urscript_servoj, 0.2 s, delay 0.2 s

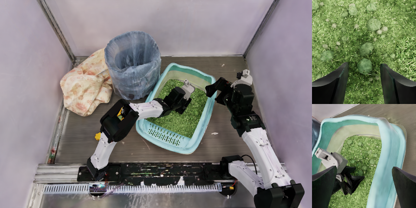R joints 7 52 45 -15 2 29, 320 -250 249, 93 9 -36, -9 -89 -44, 87. L joints -51 124 81 2 -5 -2, 362 -119 42, 55 -55 -63, -71 -70 -1, 48. Camera -154 28 978, 49 0 -87, -1 -100 0
servoj([0.1242, 0.8992, 0.7924, -0.2703, 0.0391, 0.5039]) # right
rq_move(0) # right
servoj([-0.8862, 2.1622, 1.4169, 0.0314, -0.0868, -0.0393]) # left
rq_move(115) # left

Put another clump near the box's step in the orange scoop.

servoj([-0.8873, 2.1635, 1.4109, 0.0248, -0.0898, -0.0474]) # left
rq_move(113) # left
